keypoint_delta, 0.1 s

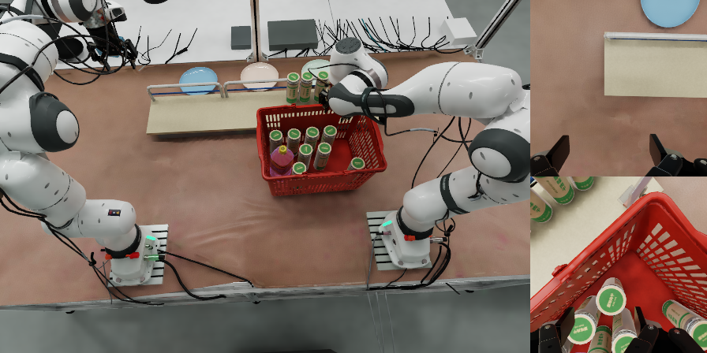R 248 918 707, 10 99 9, 78 -2 -63, 70. L -535 767 811, 0 100 -9, 100 0 8, 89. Camera 1165, -2 90 44, 100 2 0

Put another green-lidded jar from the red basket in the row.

R504531492498499495492502502 L500500500505500500496500500
